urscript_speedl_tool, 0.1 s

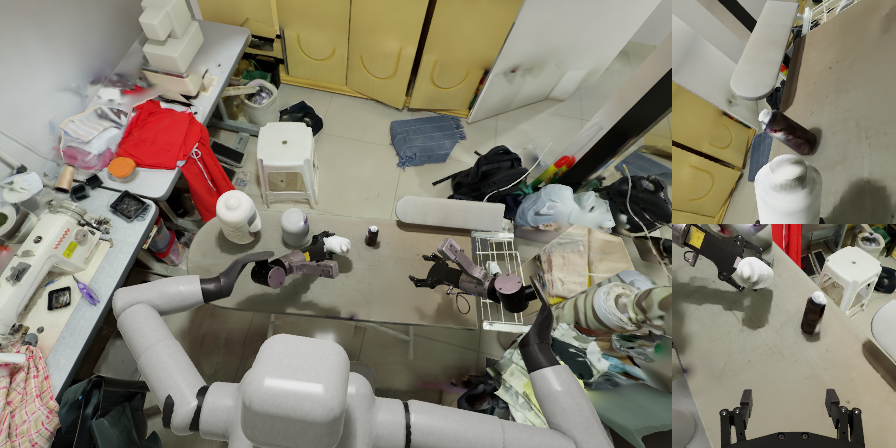R 255 978 351, -64 62 46, 59 1 81, 70. L 3 1067 463, 68 48 56, 15 65 -74, 50. Camera 1144, 1 89 45, 100 -2 0

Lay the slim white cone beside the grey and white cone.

speedl(in_tool([0.000, 0.000, 0.000, 0.00, 0.00, 0.00]), a=5) # right
rq_move(0) # right
speedl(in_tool([-0.009, -0.041, 0.051, 0.25, 0.18, -0.63]), a=5) # left
rq_move(224) # left
